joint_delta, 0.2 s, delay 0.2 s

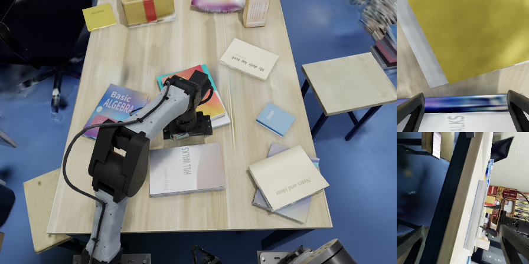R joints 121 100 23 -1 69 -19, 28 10 22, 76 55 -34, 22 27 94, 88. L joints -29 127 104 -66 0 -34, 378 40 43, 1 -1 -100, 8 -100 1, 98. Camera -35 9 842, 47 0 -88, -2 -100 -1

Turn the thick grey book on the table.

R500500500500500500499 L487491428549500491501
